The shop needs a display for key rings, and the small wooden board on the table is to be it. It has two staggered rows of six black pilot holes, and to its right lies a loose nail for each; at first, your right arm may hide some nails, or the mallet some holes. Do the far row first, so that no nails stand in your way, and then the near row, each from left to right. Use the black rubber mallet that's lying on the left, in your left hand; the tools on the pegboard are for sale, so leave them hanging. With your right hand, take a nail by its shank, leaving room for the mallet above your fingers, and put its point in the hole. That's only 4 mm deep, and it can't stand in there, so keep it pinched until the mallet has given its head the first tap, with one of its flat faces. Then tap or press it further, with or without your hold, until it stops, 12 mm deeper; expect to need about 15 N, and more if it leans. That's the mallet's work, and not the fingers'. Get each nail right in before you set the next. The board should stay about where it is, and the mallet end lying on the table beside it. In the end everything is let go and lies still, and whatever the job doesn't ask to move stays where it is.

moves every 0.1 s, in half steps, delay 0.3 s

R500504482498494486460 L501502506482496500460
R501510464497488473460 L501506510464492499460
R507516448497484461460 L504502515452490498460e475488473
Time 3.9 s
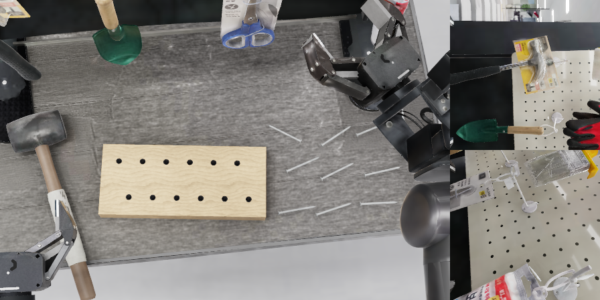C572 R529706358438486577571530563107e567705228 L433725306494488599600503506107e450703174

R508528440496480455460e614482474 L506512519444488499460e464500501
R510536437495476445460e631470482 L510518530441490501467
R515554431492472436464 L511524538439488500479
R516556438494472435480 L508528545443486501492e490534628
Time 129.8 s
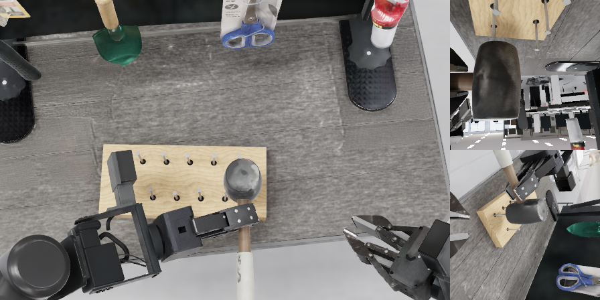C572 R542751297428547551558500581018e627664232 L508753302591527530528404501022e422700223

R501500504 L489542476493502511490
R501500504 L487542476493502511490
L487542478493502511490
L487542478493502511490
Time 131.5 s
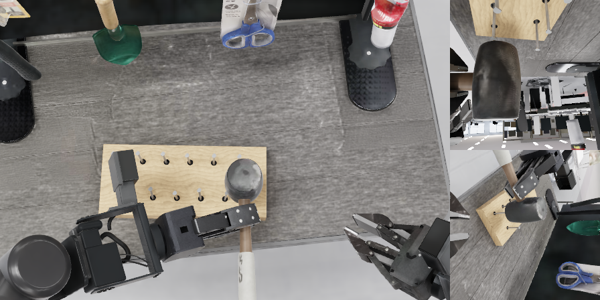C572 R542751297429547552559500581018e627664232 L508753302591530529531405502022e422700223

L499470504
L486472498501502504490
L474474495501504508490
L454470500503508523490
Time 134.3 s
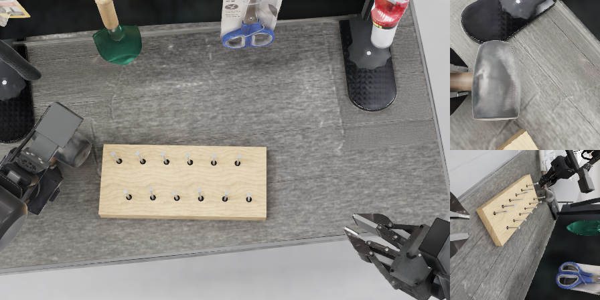C572 R542751297429547552559500581018e627664232 L429775326497590544582527450021e404680240

hold
L498500502502500500520
L498500500502500500520
L498502498500500500517
L498502498500500500505
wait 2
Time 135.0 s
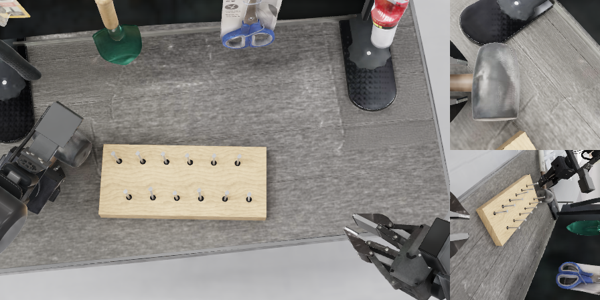C572 R542751297429547552559500581018e627664232 L429775326497589545582528450039e404681239

hold
L500498498
L500496498
L507476493
L511456489
L515432480
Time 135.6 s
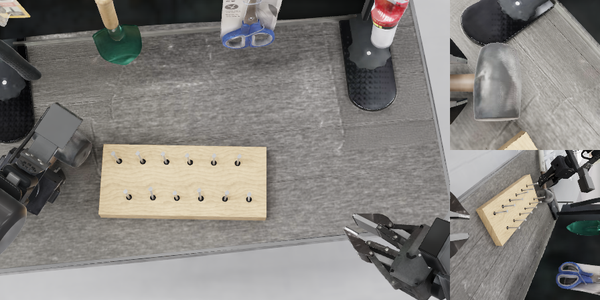C572 R542751297429547552559500581018e627664232 L429775326496589545582528450039e403680239

L516420468
L514424466
L514434466
L508464481
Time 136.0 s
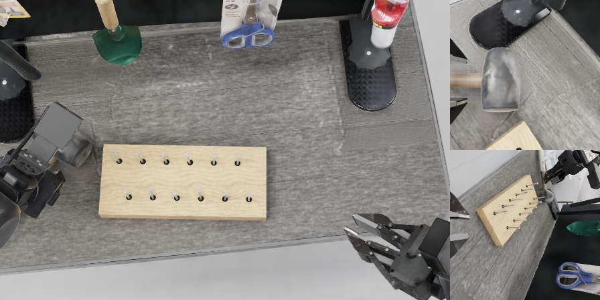C572 R542751297429547552559500581018e627664232 L431763321496590544582528451039e399678236

L503488494
hold
hold
hold
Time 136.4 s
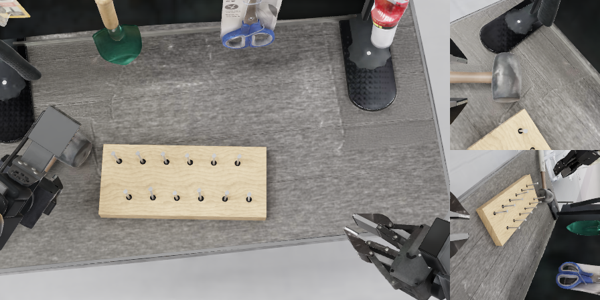C572 R542751297429547552559500581018e627664232 L432755317496589545582528450039e395675233

hold
hold
hold
hold
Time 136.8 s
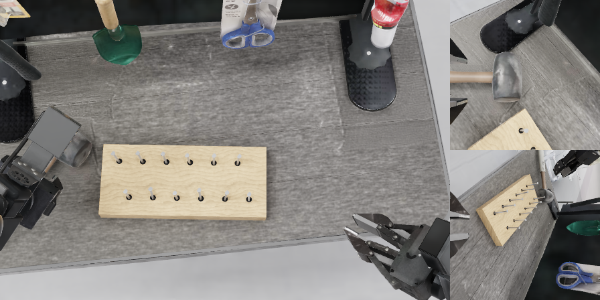C572 R542751297429547552559500581018e627664232 L432755317496589545582528450039e395675233

hold
hold
hold
hold
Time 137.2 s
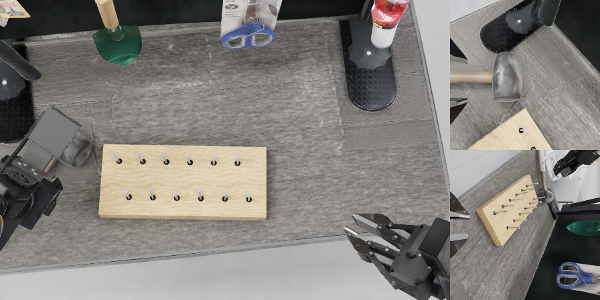C572 R542751297429547552559500581018e627664232 L432755317496589545582528450039e395675233

hold
hold
hold
hold
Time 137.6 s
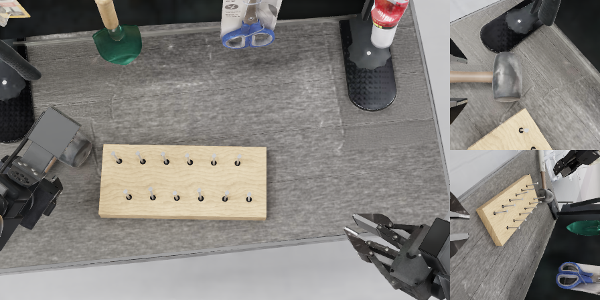C572 R542751297429547552559500581018e627664232 L433755317497589545582528450039e395675233

done
